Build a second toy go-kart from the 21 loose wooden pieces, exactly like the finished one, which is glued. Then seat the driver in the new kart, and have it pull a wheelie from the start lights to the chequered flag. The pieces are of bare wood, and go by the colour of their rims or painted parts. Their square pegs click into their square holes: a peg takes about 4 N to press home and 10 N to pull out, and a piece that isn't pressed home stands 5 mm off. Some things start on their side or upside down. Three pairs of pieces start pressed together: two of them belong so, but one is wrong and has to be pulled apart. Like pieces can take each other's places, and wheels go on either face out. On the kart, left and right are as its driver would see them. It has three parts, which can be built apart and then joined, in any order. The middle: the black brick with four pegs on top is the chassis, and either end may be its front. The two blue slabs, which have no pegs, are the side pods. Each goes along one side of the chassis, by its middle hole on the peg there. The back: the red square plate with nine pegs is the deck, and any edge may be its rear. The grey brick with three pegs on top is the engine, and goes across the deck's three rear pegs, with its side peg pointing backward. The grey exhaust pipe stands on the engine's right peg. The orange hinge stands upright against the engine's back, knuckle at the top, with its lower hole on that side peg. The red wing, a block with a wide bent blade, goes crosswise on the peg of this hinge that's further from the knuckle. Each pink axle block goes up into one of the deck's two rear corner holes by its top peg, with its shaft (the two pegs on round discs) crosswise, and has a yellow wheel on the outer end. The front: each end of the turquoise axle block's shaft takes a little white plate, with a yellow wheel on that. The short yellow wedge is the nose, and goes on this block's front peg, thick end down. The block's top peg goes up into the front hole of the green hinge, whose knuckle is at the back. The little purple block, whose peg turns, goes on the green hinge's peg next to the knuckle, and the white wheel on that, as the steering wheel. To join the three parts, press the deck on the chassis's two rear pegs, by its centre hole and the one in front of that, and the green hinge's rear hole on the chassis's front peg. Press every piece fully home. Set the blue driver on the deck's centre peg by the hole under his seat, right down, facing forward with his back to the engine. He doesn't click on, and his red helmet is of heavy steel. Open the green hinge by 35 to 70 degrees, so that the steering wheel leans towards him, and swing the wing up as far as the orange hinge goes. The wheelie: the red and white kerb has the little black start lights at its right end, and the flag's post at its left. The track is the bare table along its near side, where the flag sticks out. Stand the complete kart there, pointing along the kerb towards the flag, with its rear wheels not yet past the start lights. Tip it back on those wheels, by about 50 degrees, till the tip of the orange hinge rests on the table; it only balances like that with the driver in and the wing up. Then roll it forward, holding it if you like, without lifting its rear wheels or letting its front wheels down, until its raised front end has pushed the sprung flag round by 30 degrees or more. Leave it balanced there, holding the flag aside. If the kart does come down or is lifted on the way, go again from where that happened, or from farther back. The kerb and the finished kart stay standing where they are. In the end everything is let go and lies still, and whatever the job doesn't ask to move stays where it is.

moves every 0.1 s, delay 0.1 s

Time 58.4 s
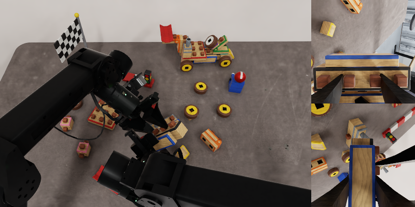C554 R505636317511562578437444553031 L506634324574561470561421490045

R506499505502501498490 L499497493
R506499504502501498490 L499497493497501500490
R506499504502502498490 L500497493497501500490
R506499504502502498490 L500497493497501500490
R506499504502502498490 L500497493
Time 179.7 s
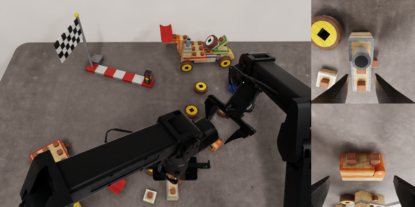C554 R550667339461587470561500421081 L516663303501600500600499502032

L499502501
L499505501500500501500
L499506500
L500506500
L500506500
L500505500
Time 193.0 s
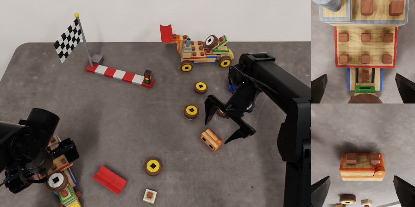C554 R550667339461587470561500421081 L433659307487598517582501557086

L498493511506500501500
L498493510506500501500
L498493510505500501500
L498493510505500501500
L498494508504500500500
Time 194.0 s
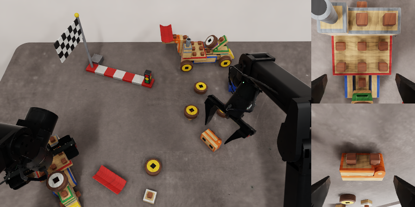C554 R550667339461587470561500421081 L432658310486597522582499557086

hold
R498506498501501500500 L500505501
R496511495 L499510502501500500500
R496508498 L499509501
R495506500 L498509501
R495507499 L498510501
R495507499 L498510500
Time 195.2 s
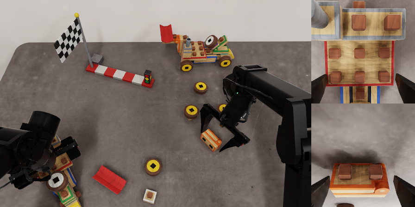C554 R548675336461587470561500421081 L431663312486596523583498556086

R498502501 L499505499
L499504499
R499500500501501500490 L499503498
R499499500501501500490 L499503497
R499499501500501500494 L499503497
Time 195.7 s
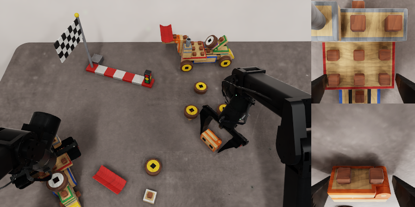C554 R547676335461587470561500420074 L431665312486596524583498556086

R499498502 L499503498
R499498501
hold
R499500500500500500479 L500501499500500500477
R500500500500500500479 L500500499500500500477
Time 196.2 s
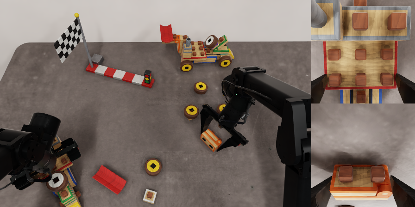C554 R547676336461587471560500420067 L431665312486596523582499557082

R500500500500500500488 L501500500500500499487
R500500500500500500488 L501500500500500499487
R500500500500500500488 L501500500500500499487
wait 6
R500492500 L501494500
R500484500 L501487500
R494472498499502501490 L500478500500501500490
R488464495497505501490 L498471503502502502490
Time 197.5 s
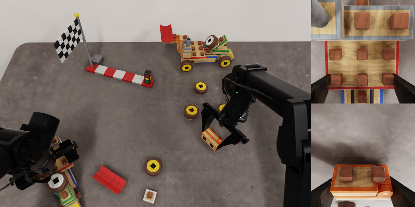C554 R547674336461587470560500420063 L431665311488597521583498556077

R479465489493508502490 L502467501502518503490
R474469485490511503490 L507466497501533503490
R472473482488513503490 L513469494501541504490
R471474482487513502490 L516473492502543504490
R471475481486514502490 L518477491503543505490
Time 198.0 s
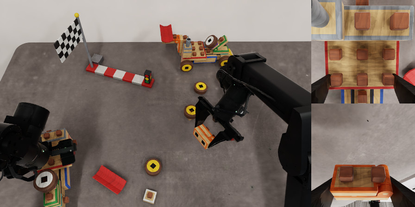C554 R536658330454582466548491413063 L435651309497597525598498520077

R471476479485514502490 L520478491505543505490
R472477477484514501490 L521479492507543505490
R473479475483513500490 L522480492508543504490
R474480473482513500490 L522481492509543504490
R474480472481513499490 L523481491510543504490
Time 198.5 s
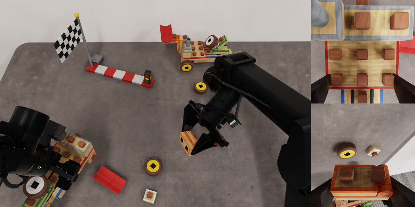C554 R523647319446573458530470409063 L444643303509596528589505454077

R474480472480512499490 L524482491512543504490
R474480471479512499490 L524483492513542504490
R476481470479512497490 L524484492515541504490
R476481470478511496490 L523486492516541504490
R476481470478510496490 L523487493517541504490
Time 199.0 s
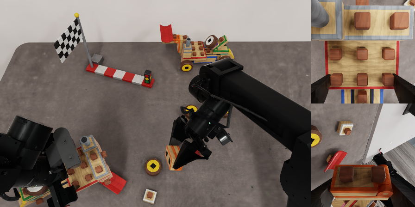C554 R513640307441562449515446417063 L453638299521593532546519413077

R476481470477509496490 L522487495518541504490
R476480470477509495490 L517489498517535503490
R476480470477509494490 L513490500515528502490
R468479471476508493490 L509492501510517501490
R460478473476507493490 L508492502506508499490
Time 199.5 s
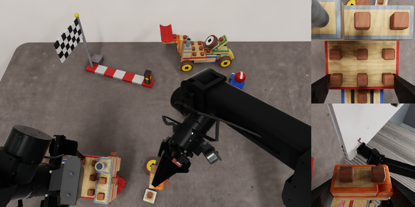C554 R500631291439548437498419441063 L459635295533588535489540409077

R466485485484505496490 L506493503503503497490
R476493498492503498490 L505493503503501497490
R489498505496503499490 L505493503503501497490
R495498502 L505493504503501497490
R498497500 L505495503502501497490
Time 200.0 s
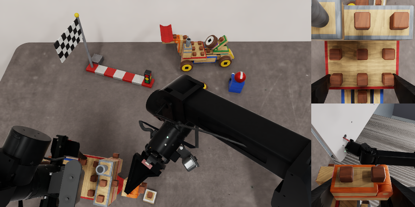C554 R489628286439542433490412455063 L460635295534587536485543411077

R499497499 L503496502
R499497499 L502497501
R499497499 L500498501
R499497499 L500498501
hold
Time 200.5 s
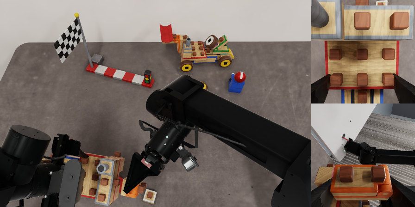C554 R489627286438541433490411456063 L461634296536586536485544411077

hold
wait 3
R497500501
R494501501
R492501502
R494501502
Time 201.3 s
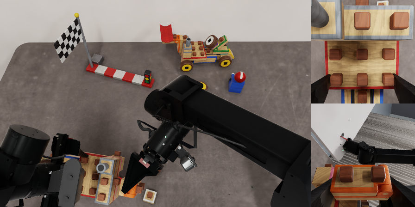C554 R487627286438540432490411456063 L461634296536586536485544411077

R495501502500499500490
R494501502
R496502501
hold
hold
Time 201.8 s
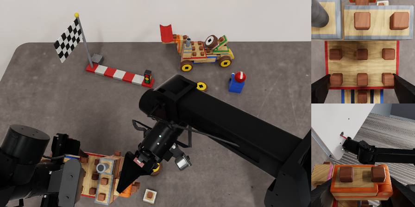C554 R485627286439540432490411456063 L461634296536586536485544411077

hold
R499500501
R499500502
R497500502
R496500501
R497500501
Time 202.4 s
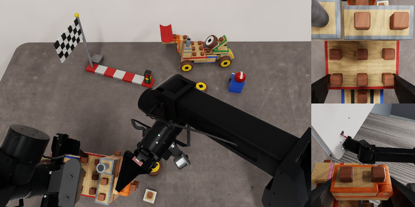C554 R484627287439540432490411456063 L461634296536586537485544411077

R498500501
hold
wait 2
R496500501500500501490 L502500499
R494500502 L503499499500501499490
R494500502501500502490 L503499499
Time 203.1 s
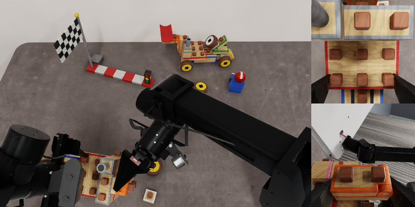C554 R483627287439540432490410457063 L461634296536586537485544412077

R493499502 L505499498
R491498502502499503490 L506498498499502497490
R492498502502499503490 L507498497499502496490
R495498501501500503490 L508498497499502496490
R496498500501500503490 L508498497498503496490
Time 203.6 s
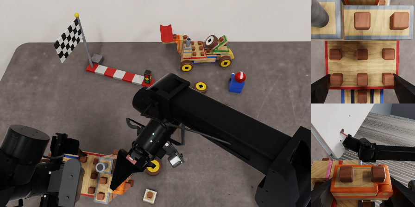C554 R482627288439540432490410457063 L460634296535586538485545412077

R496498500501500503490 L509498497498503496490
R496497500501500503490 L509497496499503496490
R496498500501499503490 L509497496499503496490
R497498500501499503490 L507498498499502496490
R498498501 L506498499499501497490
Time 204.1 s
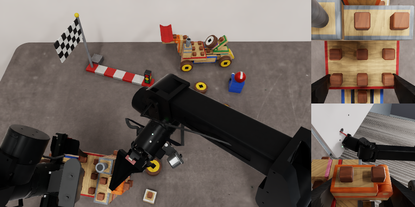C554 R481627287439540432490410456063 L461634296535586537485544412077

R498499501 L506498498499502497490
R498499501 L505498499500501497490
R498499501 L506498499500501497490
R498499501 L505498499499501497490
R498499501 L505498499499501497490
R498499501 L505498499500502497490
R498498501 L505498499500502497490
R498498501 L506498499499502497490
R498499500 L505499499499501497490
R498499501 L505498499500501497490
R499499500500500501490 L503499499500501499490
R500500500500500500490 L500500500500500500490
R500500500500500500519
R500500499500500500519
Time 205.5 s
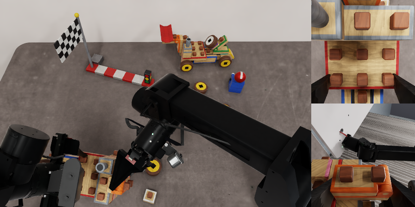C554 R481627287439539432491410457065 L461634296536586537485544411077

R502502499500500498513 L497501501
R502503500 L497501501
R502503500 L498501501
R502503500 L498501501
R502503500 L498501501
R502503500 L498501501
R502503500 L498501501
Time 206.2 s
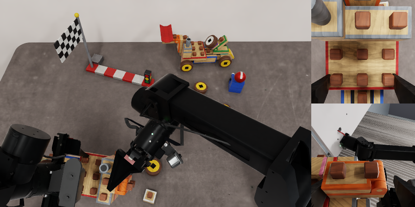C554 R481627287438538431492410457081 L462634296537586536485544411077

R507499506501501498500 L497501501
R512495511502502498500 L497501501
R519490519503503497500 L497502500
R524488522503503496500 L495503499499499503490
R528492507519494504500 L493504500499498504490
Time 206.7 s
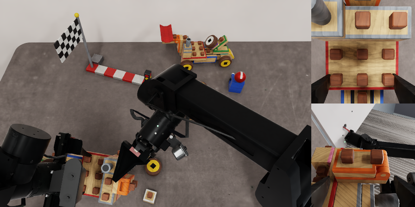C554 R484624293437543435491413452081 L463633296540585536485544412077

R530498491535485512500 L492503502500497504490
R520502488546477517500 L482501506500491503490
R510507494548473517500 L474500509498485503490
R502515499548469515495 L464500511497483502490
R499516501547468513495 L459501511497483501490
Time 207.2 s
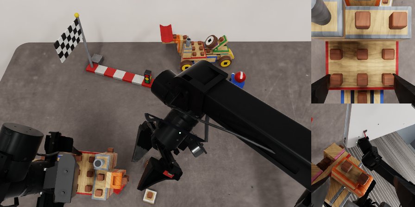C554 R492624291440562449528457414080 L456634298533587538494542409077

R496517503547465511492 L457501510497484501490
R493518505546463509494 L459500509497486500490
R491521507545461506492 L460500509498487500490
R491522509544460504494 L460500509498488500490
R489525511543457501492 L461501509498488499490
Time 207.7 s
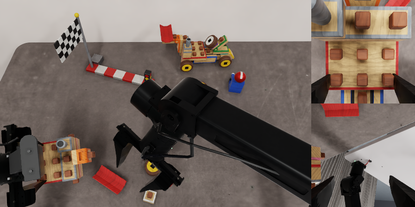C554 R488632292450581470576525440068 L435633303520588543520540410077

R487528512542456498494 L461501509499487499490
R486530514540454496500 L462500509499486498490
R485530516539453494500 L461499511500486498490
R484535519537452491500 L468499510501486498490
R482537520536451489500 L475500507501486498490
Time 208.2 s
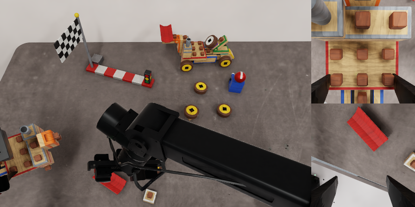C554 R480646296465593493590536526061 L415634307510589545542538417077

R482545523532452487500 L488500503500491498490
R481550525529454485500 L496500501500496499490
R489540520519470489500
R495526513510485494500
R500510509505495499500
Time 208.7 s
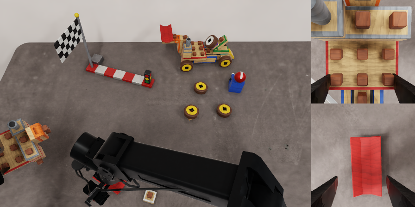C554 R471667303478597512555502583061 L410633308506588547550538422077

R502505505
R503501504
R503499504
R503499504
R503499504
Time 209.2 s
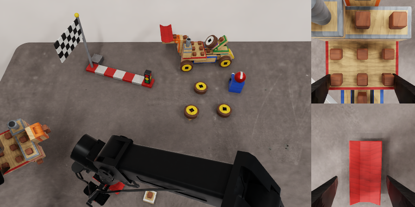C554 R470669303478596514553500585061 L410633308506588547551538422077

R503499503
R502499502
hold
hold
hold
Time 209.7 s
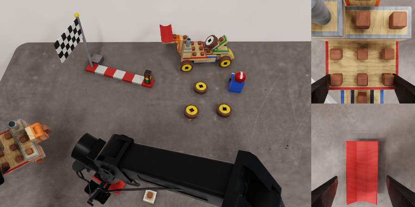C554 R471669304478596515553499585061 L410633308506588547551538422077

hold
R499504501499500498500
R498508501498500497500
R499509500
R500509500
R498508501
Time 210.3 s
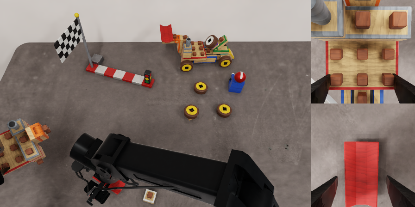C554 R471671305481597514553499585061 L410633308506588547551538422077

R497509501
R497508501
R498508500
R498509500
R498507500
